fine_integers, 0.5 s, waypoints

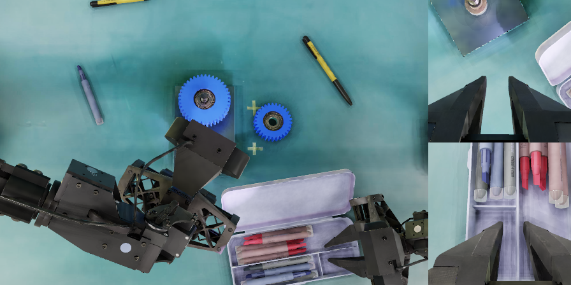R -173 -204 16, -13 67 -73, 98 19 -1, 16. L -87 23 127, 35 -20 -91, -50 -87 -1, 17. Camera -160 5 804, 21 -2 -98, 0 -100 2
-17337,-20360,1630,-15930,-19174,-6186,1619,-8701,2313,12747,28794,-7662,6111,1669

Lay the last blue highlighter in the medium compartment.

-17046,-20451,1317,-16095,-19194,-6141,1591,5881,16828,12937,30995,1413,6609,1614
